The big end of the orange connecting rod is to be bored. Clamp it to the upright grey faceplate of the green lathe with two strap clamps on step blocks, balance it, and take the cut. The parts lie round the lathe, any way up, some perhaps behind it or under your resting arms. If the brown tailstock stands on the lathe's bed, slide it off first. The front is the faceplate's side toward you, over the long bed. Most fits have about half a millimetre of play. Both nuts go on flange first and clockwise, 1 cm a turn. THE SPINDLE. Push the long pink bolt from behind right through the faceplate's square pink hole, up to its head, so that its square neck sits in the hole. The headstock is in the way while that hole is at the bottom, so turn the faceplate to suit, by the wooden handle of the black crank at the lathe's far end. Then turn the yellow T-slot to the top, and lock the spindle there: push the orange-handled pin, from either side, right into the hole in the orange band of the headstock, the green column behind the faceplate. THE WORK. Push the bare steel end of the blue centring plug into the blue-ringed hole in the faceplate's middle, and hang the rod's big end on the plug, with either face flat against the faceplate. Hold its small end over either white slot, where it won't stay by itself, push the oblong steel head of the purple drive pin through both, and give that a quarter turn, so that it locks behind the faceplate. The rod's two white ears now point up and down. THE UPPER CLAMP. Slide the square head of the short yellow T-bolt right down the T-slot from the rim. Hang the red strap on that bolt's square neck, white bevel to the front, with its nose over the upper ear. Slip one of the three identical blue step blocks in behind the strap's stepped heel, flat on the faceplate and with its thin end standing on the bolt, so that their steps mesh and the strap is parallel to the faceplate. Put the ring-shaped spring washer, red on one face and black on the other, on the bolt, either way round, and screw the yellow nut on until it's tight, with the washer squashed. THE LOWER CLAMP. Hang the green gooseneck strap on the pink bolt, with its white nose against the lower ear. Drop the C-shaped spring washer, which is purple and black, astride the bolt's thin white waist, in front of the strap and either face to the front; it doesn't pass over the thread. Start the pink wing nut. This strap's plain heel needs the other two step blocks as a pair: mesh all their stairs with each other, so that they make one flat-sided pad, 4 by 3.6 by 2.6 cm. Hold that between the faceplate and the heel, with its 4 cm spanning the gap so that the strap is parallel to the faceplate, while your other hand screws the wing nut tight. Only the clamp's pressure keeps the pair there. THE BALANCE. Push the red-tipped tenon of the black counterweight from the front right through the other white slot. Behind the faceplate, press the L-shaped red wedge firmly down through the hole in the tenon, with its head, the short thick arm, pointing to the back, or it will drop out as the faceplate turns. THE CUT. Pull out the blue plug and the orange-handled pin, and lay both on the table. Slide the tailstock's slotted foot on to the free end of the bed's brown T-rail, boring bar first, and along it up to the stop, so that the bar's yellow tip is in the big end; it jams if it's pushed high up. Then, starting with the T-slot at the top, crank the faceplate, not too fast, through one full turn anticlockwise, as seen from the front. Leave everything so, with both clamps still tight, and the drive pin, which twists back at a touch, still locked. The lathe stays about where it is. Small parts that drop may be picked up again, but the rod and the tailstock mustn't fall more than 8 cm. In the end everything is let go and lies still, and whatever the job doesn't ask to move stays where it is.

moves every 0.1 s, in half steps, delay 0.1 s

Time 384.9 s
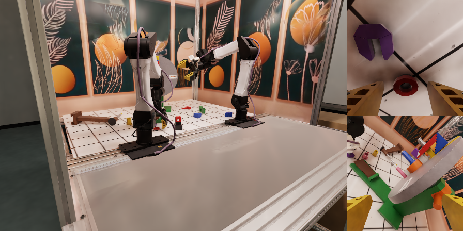C515 R511513562409530472459438567092 L477580480500600500599500489056

hold
L500500498500502500465
L500500498500502500465
L500500498500502500481
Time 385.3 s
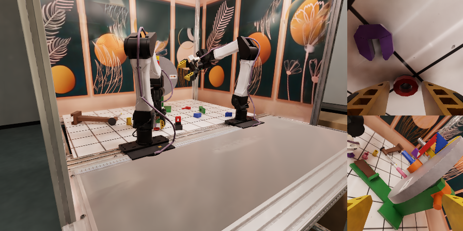C515 R511513562409530473459438567092 L477580480500600500599500489035

L500500498498502500490
L500500498500502500490
L500500498500502500490
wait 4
L499470502
L498440507502500501490
L497408528517502502490
L496384549533504502490
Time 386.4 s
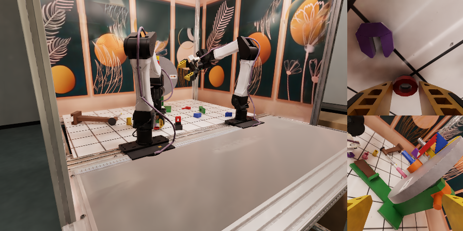C515 R511513562409530473459438567092 L477577480500600500599500489031

L492388558544504503490
L490402558546504503490
L489414561547504505490
L489414569550504504490
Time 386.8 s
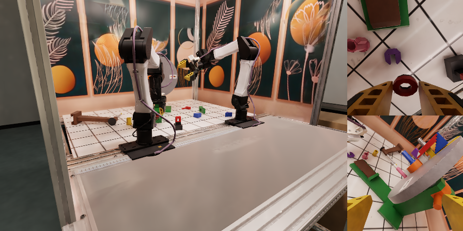C515 R511513562409530473459438567092 L477563488501598521599502486031

L492406581557504504490
L493396593565502504490
L490388599571500502490
L491382601573500502490
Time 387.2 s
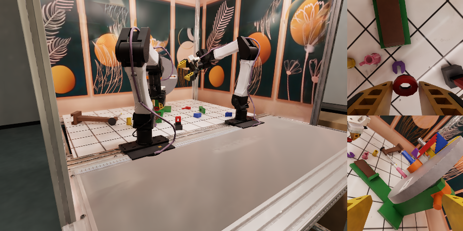C515 R511513562409530473459438567092 L477555494501592539598506483031

L489378602575500502490
L486376599575498502490
L486374597574498500490
L488374592574498500490
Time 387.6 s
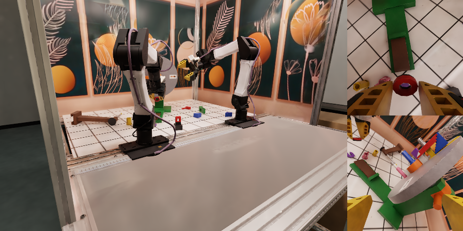C515 R511513562409530473459438567092 L477544504502578562598511484031

L487376588574498500490
L487376586576498499490
L484370583577498501490
L485360580581500500490
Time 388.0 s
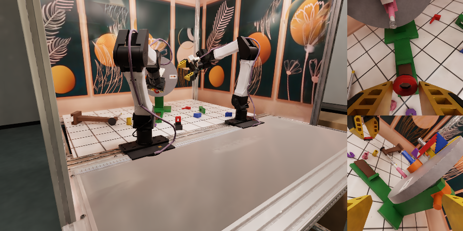C515 R511513562409530473459438567092 L476534514502560580598515486031

L486354576581500500490
L487354571581502500490
L488356567579502502490
L489362563579502502490
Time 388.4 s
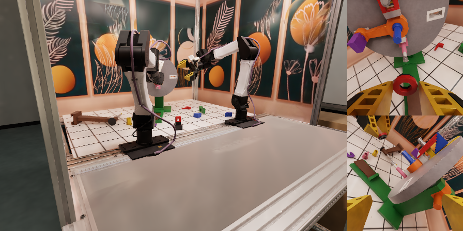C515 R511513562409530473459438567092 L474522523501536593598519491031

L493376560569504503490
L494388555558504502490
L494400549548502502490
L495406536541502500490
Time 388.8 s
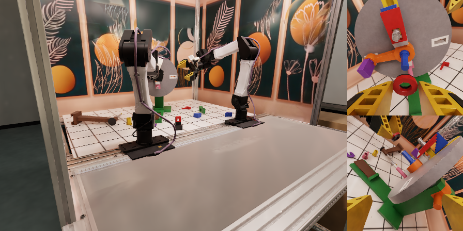C515 R511513562409530473459438567092 L473516532502517599597523495031

L496406532537502501490
L495404530535502499490
L495408530532502498490
L495414528529500499490
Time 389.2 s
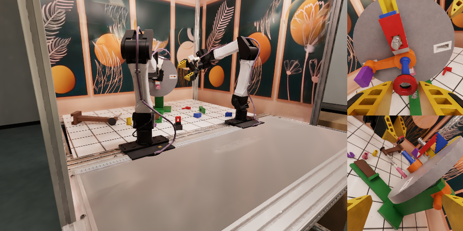C515 R511513562409530473459438567092 L474515536502512599597523495031

L492420527527500499490
L492422527527500499490
L494424524526500497490
L492426518526500497490
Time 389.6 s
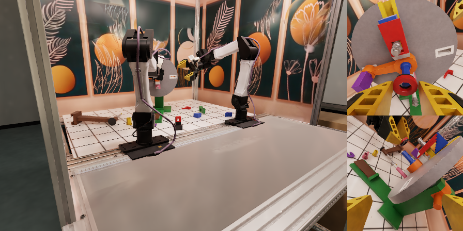C515 R511513562409530473459438567092 L474514539502512599597524495031

L493424512526500497490
L492422510526500497490
L492424510526500497490
L492424510526500497490
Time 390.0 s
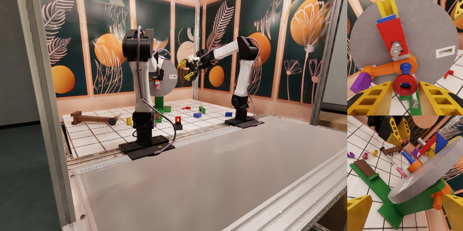C515 R511513562409530473459438567092 L474513540502511599597524495031

L494432508524500498490
L497454505516502500490
L500478502510502499490
L500492500
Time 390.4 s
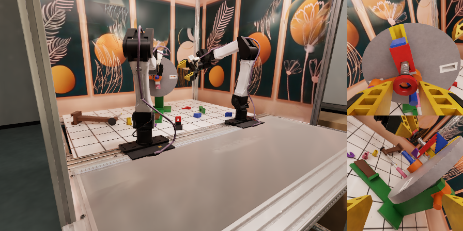C515 R511513562409530473459438567092 L473505541502501600597524498031

L502500500
L500504500
L500506500
L500506500
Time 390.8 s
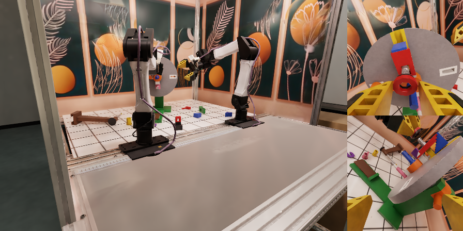C515 R511513562409530473459438567092 L473504541503499600597523498031

L500506500
L500506500
L500506500
L500506500
L500506500
L500506500
L500506500
L500506500
L500504500
L500504498
L500504498
L500504498
L500506502
L499506504
L500508508
L501506510
L501500510
L500492508
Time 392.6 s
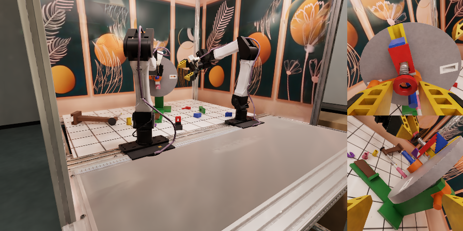C515 R511513562409530473459438567092 L473506542503501600597524497031

L500486506
L499482504
L499480504
L499480502
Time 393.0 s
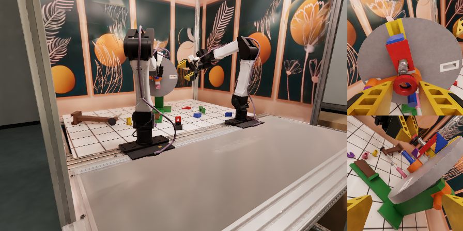C515 R511513562409530473459438567092 L473508543503502600597524497031

L499478502
L499478502
L499480502
L500486502
L500494500
hold
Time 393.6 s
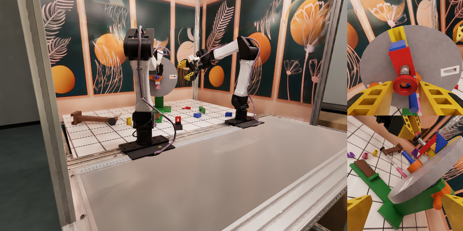C515 R511513562409530473459438567092 L473505543503500600597523497031

hold
hold
hold
L500500500
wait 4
L499500504
L500500506
L500500508
L499502511
L499502513
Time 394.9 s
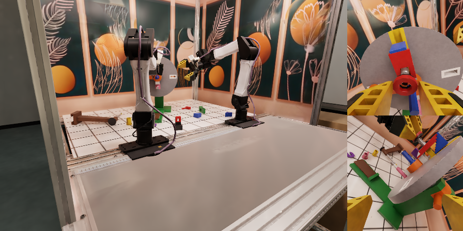C515 R511513562409530473459438567092 L473504544503499600597523498031

L500502515
L500502516
L498502517
L500500515
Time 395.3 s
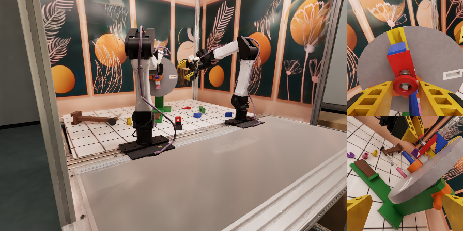C515 R511513562409530473459438567092 L473505546503500600597524497031

L500500515
L498500515
L499500511
L499500511
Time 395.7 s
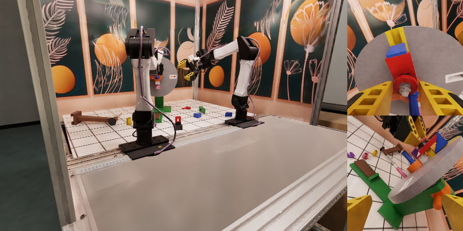C515 R511513562409530473459438567092 L473505549503500600597524497031

L498500509
L499500511
L498500509
L500502506
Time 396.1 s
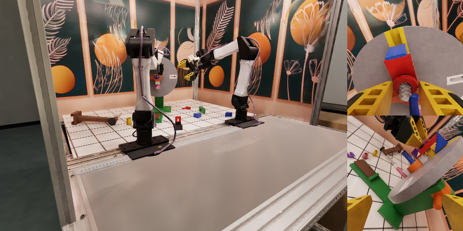C515 R511513562409530473459438567092 L473505550503500600597524497031

hold
hold
hold
L499502502500500500527
L498502500500500500527
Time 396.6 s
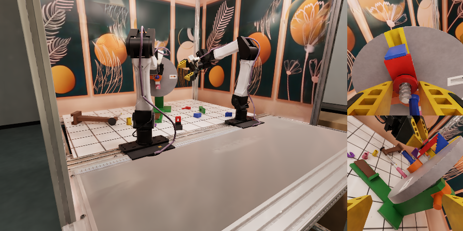C515 R511513562409530473459438567092 L473505550503500600597524498035

L498502500500500500518
hold
hold
hold
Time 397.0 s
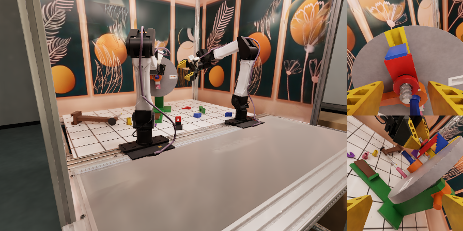C515 R511513562409530473459438567092 L473505551502500600597524498057

L503500472
L503502446
L495510423492494492500
L488514412484490486500
L477526427473484476500
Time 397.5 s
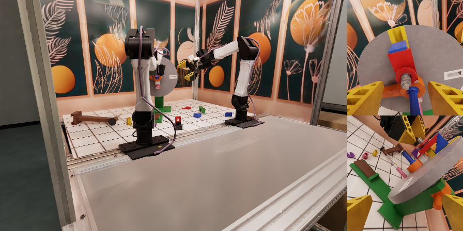C515 R511513562409530473459438567092 L473504545502499600597522498057

L466556447460478471500
L461588460448474468494
L458596465444472467494
L455578460448468466494
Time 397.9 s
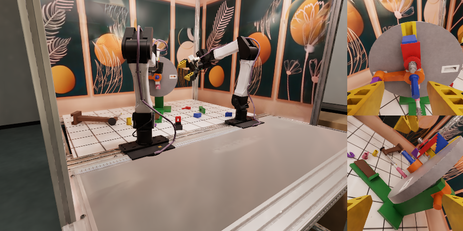C515 R511513562409530473459438567092 L469507538495511599599510503053

L452556457454466466500
L452550450457464468500
L451554446455464468500
L452562442453464471500
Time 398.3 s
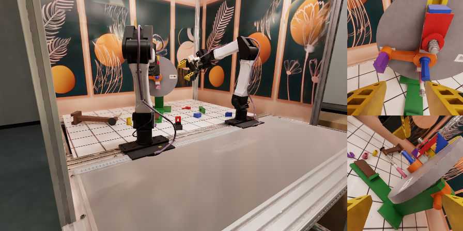C515 R511513562409530473459438567092 L464514535486532594599496516049

L452566440451466471500
L455570437451466471500
L457576439449468470500
L460584440447468470500
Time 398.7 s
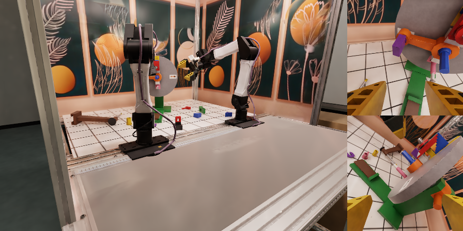C515 R511513562409530473459438567092 L457518530479549584594486532049

L463590437445468469500
L469590434445470469500
L472586433446472468500
L476584432446472468500
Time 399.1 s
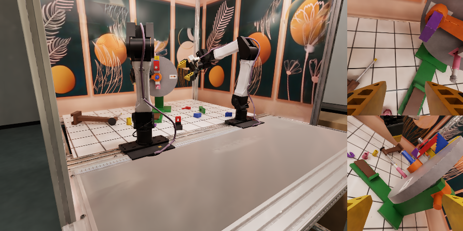C515 R511513562409530473459438567092 L450526526475568569585481549049

L480582431446472466500
L484582428446474466500
L485580425446474466500
L488578422446472466500
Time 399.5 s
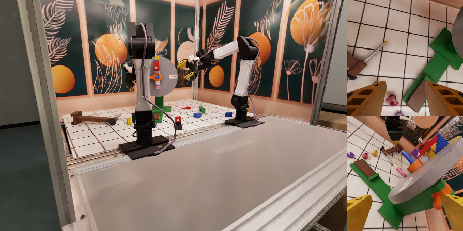C515 R511513562409530473459438567092 L444535521477583551574481564049

L492576421446472466500
L496574419446472466500
L497574416445472464500
L501572415446472466500
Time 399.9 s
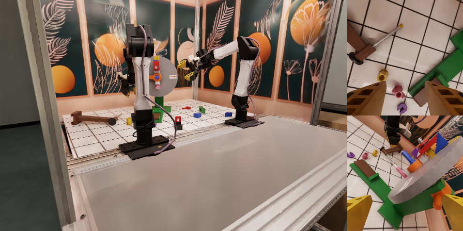C515 R511513562409530473459438567092 L439545516483593532561484578049

L506568418448474468500
L514554424456480472500
L518546432463486476500
L519538437468490481500
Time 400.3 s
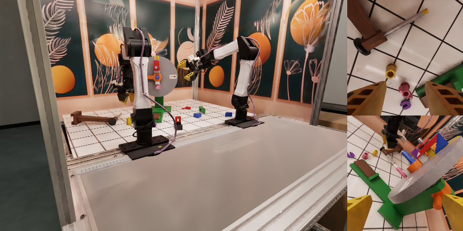C515 R511513562409530473459438567092 L435553511491598516549490586049

L520536441471492483500
L522536443471492485500
L522538441471494485500
L522538441471494485500
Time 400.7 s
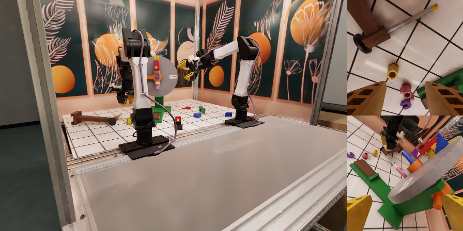C515 R511513562409530473459438567092 L434556510494599513546491588049

L521540439469494485500
L523542438469494485500
L526538440471496485500
L526532442472498487500
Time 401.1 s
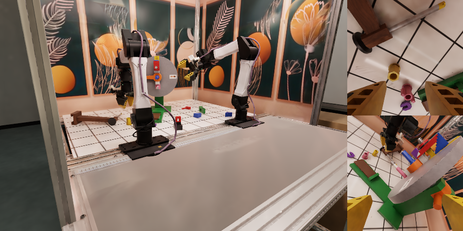C515 R511513562409530473459438567092 L434558510495599511544492590049

L525526444474498488500
L525524444474498488500
L525524444475498490500
L525524444475498490500
